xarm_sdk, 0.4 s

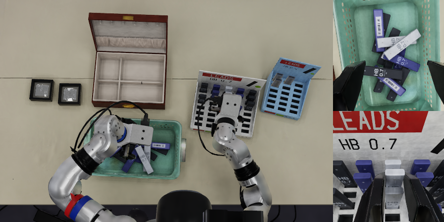R 416 -136 110, 91 -13 -40, -14 -99 -1, 19. L 261 128 130, -6 -37 -93, -99 11 2, 70. Camera 1 35 1367, 28 1 -96, 3 -100 0
right.set_servo_cartesian([415.9, -136.0, 109.5, -179.0, -66.1, -9.1])
right.set_gripper_position(206)
left.set_servo_cartesian([261.2, 127.9, 129.5, 179.0, -21.9, -95.9])
left.set_gripper_position(746)

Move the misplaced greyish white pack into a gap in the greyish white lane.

right.set_servo_cartesian([416.3, -135.5, 109.4, -178.8, -66.2, -9.5])
right.set_gripper_position(335)
left.set_servo_cartesian([261.2, 127.8, 129.6, 178.9, -21.9, -95.9])
